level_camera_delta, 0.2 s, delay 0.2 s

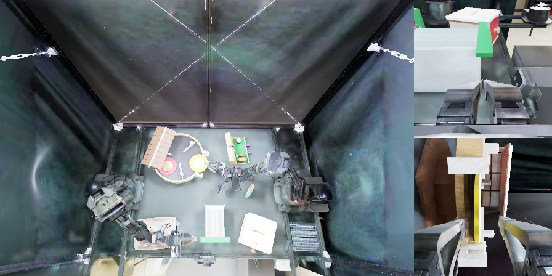R -10 1145 364, -97 0 25, 0 -100 -1, 39. L -69 1157 -12, 94 34 1, 0 0 -100, 0. Camera 1245, 0 91 42, 100 0 0

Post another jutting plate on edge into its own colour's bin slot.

R499501498500500500499
